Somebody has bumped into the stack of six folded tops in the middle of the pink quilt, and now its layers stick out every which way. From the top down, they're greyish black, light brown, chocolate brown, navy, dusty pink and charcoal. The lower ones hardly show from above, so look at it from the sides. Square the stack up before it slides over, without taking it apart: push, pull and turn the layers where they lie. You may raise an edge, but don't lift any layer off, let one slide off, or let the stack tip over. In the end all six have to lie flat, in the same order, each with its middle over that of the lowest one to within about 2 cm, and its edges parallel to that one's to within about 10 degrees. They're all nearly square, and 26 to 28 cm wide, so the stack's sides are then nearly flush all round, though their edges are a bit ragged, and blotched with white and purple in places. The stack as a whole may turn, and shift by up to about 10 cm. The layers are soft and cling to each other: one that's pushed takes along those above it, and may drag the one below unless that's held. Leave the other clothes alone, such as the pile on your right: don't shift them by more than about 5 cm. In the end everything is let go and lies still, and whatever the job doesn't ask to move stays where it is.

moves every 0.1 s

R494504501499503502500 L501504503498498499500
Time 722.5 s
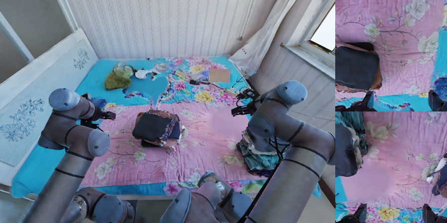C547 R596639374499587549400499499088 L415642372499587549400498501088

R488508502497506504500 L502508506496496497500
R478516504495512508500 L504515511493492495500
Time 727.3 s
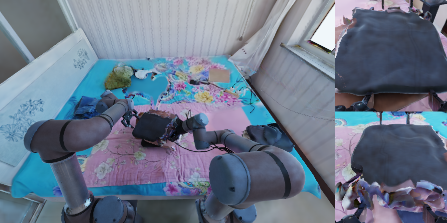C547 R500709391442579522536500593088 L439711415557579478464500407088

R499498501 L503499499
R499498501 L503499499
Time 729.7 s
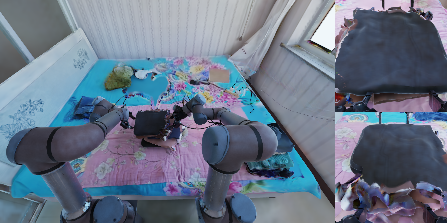C547 R501708414438579500501501600088 L435710415561579499500499400088

L502499500
L502499500
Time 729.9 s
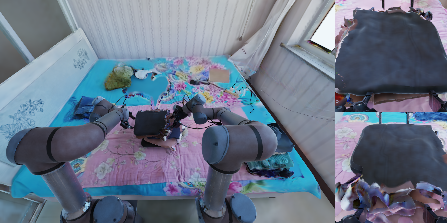C547 R501708414438579500501501600088 L435710415561579500500499400088

L502499500
L502499500
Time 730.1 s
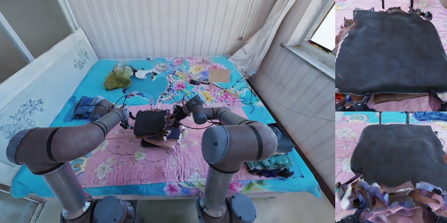C547 R501708414438579500501501600088 L435710415561579499500499400088

L502499500
L502499500
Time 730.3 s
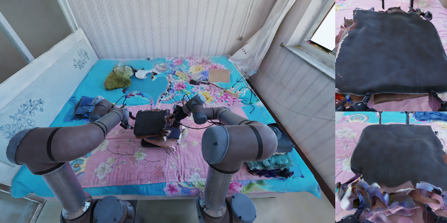C547 R501708414438579500501501600088 L435710415561579499500499400088

L502499500
L502499500
L502499500
R499497501 L502498500
R499494501 L502497500
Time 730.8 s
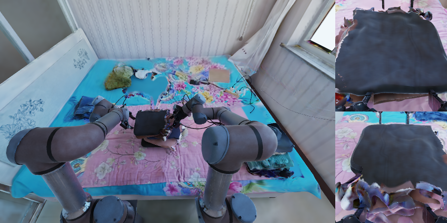C547 R501708414438579500501501600088 L435710415561579499500499400088

R498494509501496500500 L502497499501496500500
R498495516501492500500 L501497499501492500500
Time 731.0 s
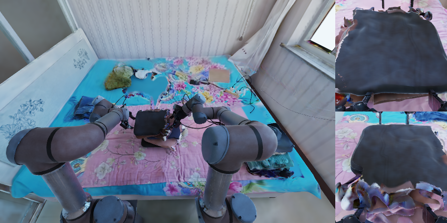C547 R501707415439579499500501600088 L435710415561579500501499400088

R497496524501489500500 L501497498501489500500
R496498529500486500500 L501498498500487499500
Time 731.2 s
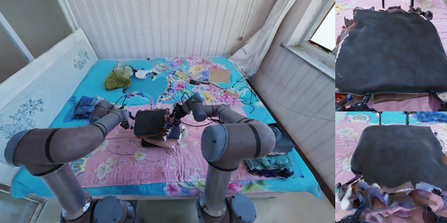C547 R501707417439579497496500600088 L434710415561579503505500400088

R496499523500489501500 L501498498500490499500
R497499516500492501500 L501499499500493499500
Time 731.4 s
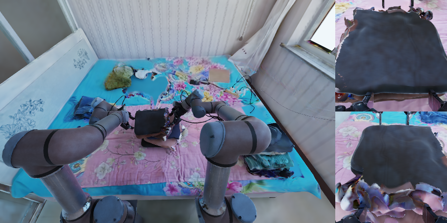C547 R500707420439579494490501600088 L434710415561579506510500401088

R498499509500495501500 L501499499500496499500
R498499505
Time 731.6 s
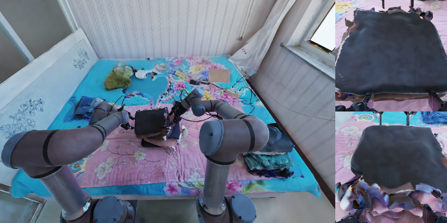C547 R500707422439579492488501599088 L434710415561579507513499401088

R498499503
R499499502 L501499500
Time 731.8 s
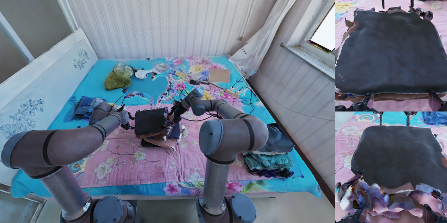C547 R500707422439579492487501599088 L434710415561579507513499401088

L501498500
L501498500
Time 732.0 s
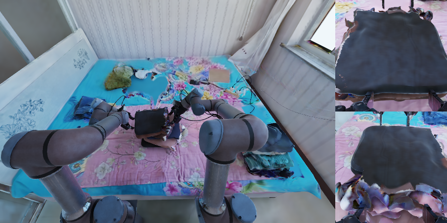C547 R500707422439578492487501599088 L434710415561579508513499401088

L501499499
L501499499
R506503501 L495502499
R512506502 L489505498
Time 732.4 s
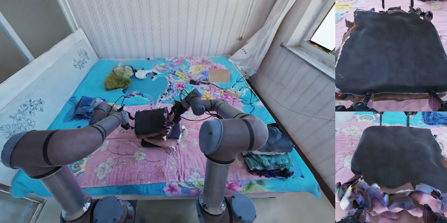C547 R500707422439578492487500599088 L434710415561579508513499401088

R513512511 L487513509
R512519519 L486522520
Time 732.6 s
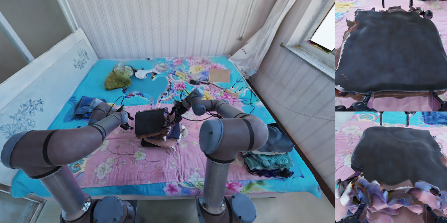C547 R501707423438578492487500599088 L433710415561579508513499401088

R509522526 L488528529
R507523531 L489530536
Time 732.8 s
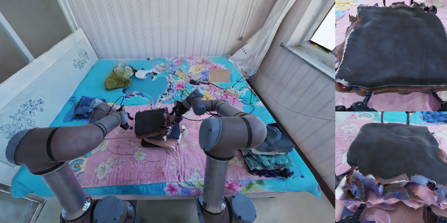C547 R503710426438578491487501599088 L431714418561579508513499401088

R505522531 L491529535
R504520529 L492527533
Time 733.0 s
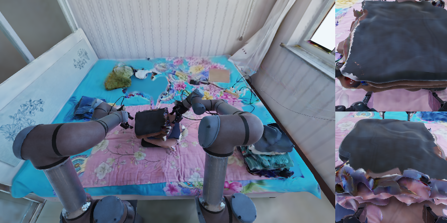C547 R503713428438578491487501599088 L430717421561579508513499401088

R501515521 L497520524
R498510514 L501513516
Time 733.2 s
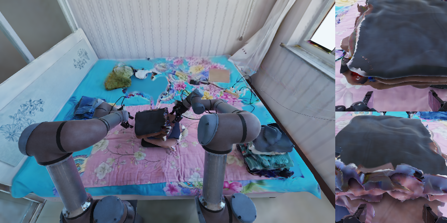C547 R503715432438578491487501599088 L429720426561579508513499401088

R494505508 L506507510
R490502504 L510503506
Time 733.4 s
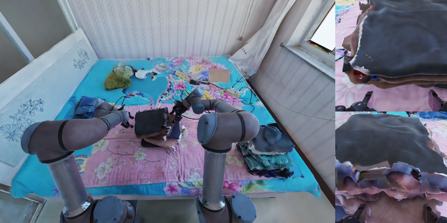C547 R503716433438578491487501599088 L429721427561579508513499401088

R490500501 L511500503
R491498501 L510499502
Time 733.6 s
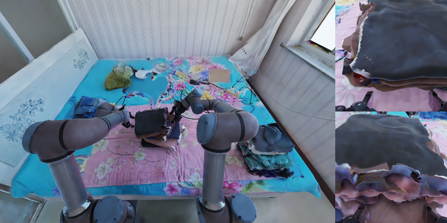C547 R501716433438578491487501599088 L431721428561579508513499401088

R494498500 L507499501
R496498501 L505499500
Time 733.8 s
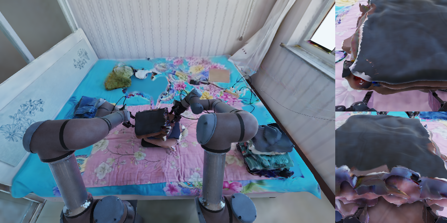C547 R501716433438578491487501599088 L431721428561579508513499401088

R498499501 L503499500
L502499500
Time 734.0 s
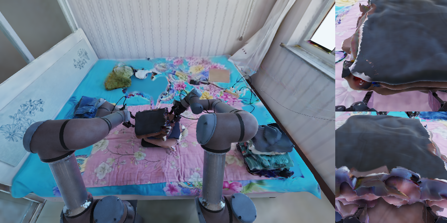C547 R500716433438578491487501599088 L432721428561579508513499401088

hold
hold
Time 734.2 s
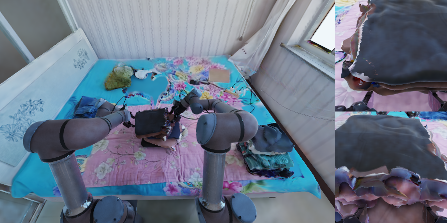C547 R500716433439578491487501599088 L432721428561579508513499401088

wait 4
R498499500 L501499500
R497499500 L502498500
R497496499 L502493500
R497493499 L502488500
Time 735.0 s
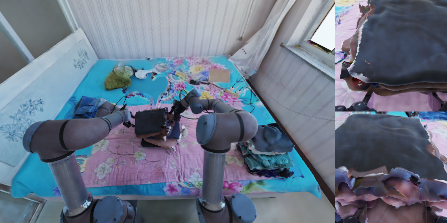C547 R500716434439578492487500599088 L432721428561579508513499401088

R498492499500501500500 L502485501
R500491498 L502484502500501500500
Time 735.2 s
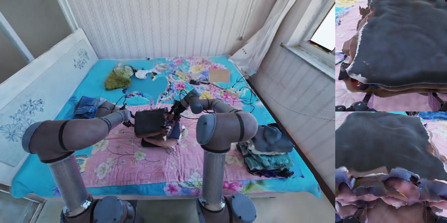C547 R500715433439578492487501599088 L432719428561579508513499401088

R502491497500503500500 L504487505500503500500
R503493496500504500500 L505491507500504500500
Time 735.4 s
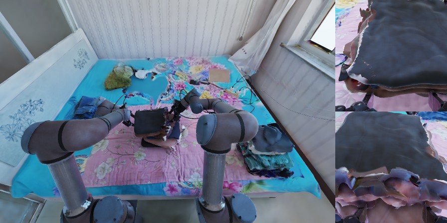C547 R500714433439579492488501599088 L433717428561579507513499401088

R508496491500509500500 L510495514501510500500
R513497487500514500500 L514497521501514500500
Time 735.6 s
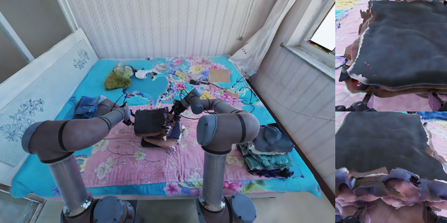C547 R500714433439579493490501599088 L433716429561579506511500401088

R517498482500519500500 L521500528500520500500
R520498478500523500500 L526500534500524500500
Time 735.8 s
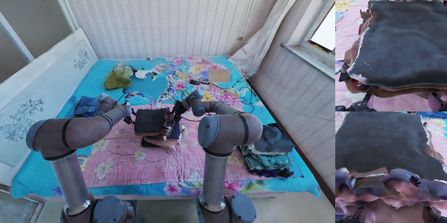C547 R503714431438579498498501600088 L435716433561579501502500400088

R520498476500526500500 L530500538500527500500
R520498474500528500500 L534501539500528500500
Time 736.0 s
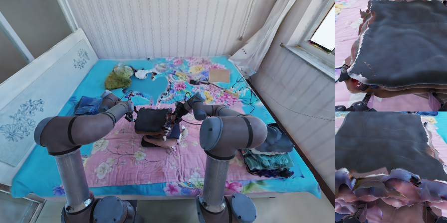C547 R505714428439579505509501600088 L438716437561579495492500400088

R518498475500527500500 L535501537500527499500
R516499476501526500500 L535501535500526499500
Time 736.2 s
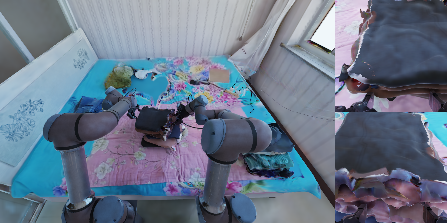C547 R508714425440579512520501598088 L442716442560579488480500402088

R512498480501521500500 L530501528499522499500
R509499484501517500500 L525501522499518499500
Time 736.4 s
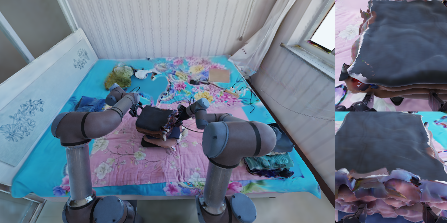C547 R509714423441579518530501595088 L446716446559579482471500404088

R506498489500511500500 L517501514499512500500
R503498494500507500500 L511501508500507500500
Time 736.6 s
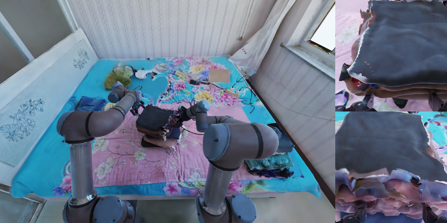C547 R510714421442579521534500594088 L448716448558579479466500406088

R502498496500504500500 L506501504500504500500
R501499498 L504502501
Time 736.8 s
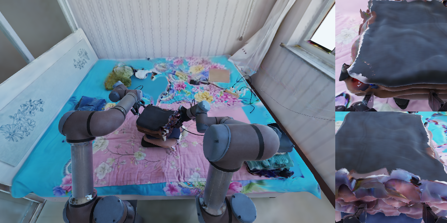C547 R510714421443579522537501593088 L449716449557579478464500407088

L502502500
L501502500
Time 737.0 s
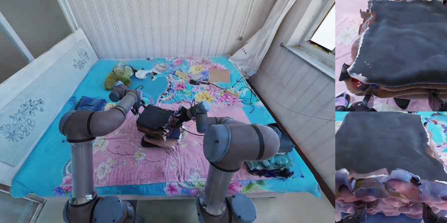C547 R511714421443579522537501593088 L449716449557579478463500407088

L501502500
hold
R506501497 L495504502
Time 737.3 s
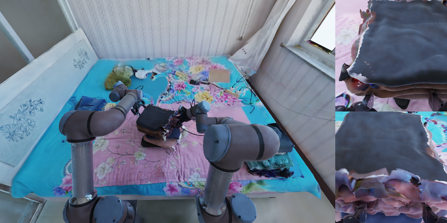C547 R511714421443579522538501593088 L449716449557579478463500407088

R512504495 L489507505
R509512488500501500500 L486515496499501500500
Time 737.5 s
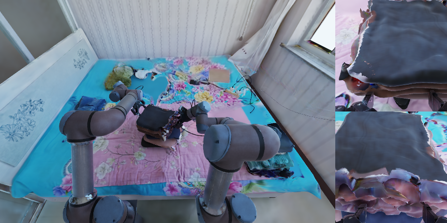C547 R511714420443579523537501593088 L449717449557579477463500407088

R505518482500502500500 L483522487500502500500
R500523478500503500500 L483527478500503500500
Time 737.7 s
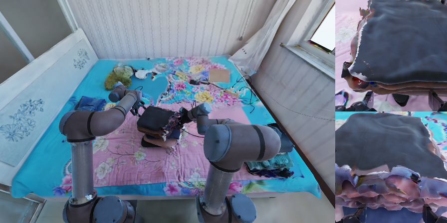C547 R512716418443579523538501592088 L447719448557579477462500407088

R496525476500504500500 L484531472500504500500
R495524477500504500500 L486527472500504500500
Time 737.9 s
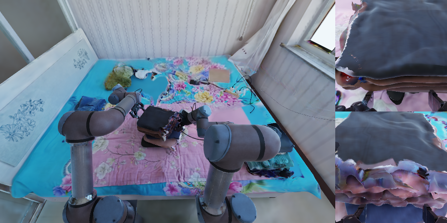C547 R512719416443579524539500592088 L445723445557579476461500408088

R494522478500504500500 L487525474500504500500
R494517485 L492518480
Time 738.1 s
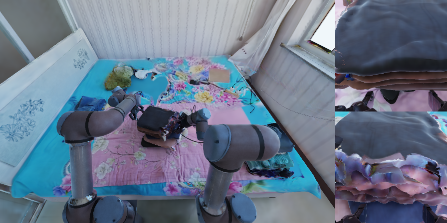C547 R511721413444579525541500591088 L444726442556579475459500409088

R493511491 L497512485
R492507497 L502506489
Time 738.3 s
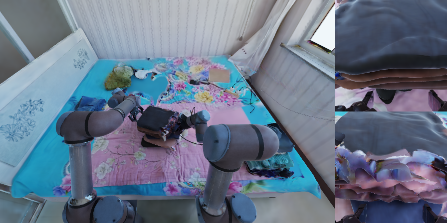C547 R510723412444579525542500591088 L444727440556579474458500409088

R490504501 L506503492
R491502502 L507500494
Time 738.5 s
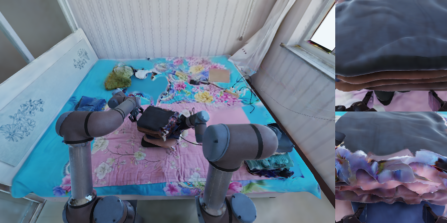C547 R509723412444579526542501591088 L444728439556579474458500409088

R492499503 L507499496
R495499502 L504498497
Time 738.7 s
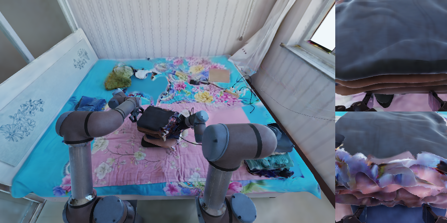C547 R508723412444579526542501591088 L445728438556579474458500409088

R497499501 L503499498
R498499501 L502499498
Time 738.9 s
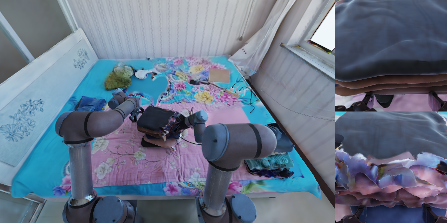C547 R508723412444579526542501591088 L445728438556579474458500409088

R498499500 L502499499
R498499500 L502499499
